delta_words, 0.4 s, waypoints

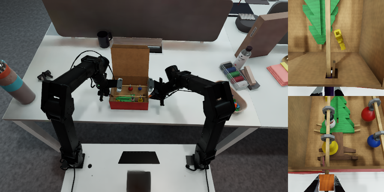R 59 802 512, -70 71 1, 2 0 100, 15. L -179 792 517, 16 99 0, -2 1 -100, 11. Camera 871, 2 84 54, 100 -3 0

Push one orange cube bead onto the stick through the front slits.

R right 0 tipaway 0 open 15 L right 3 near 1 tipaway 0 open 11
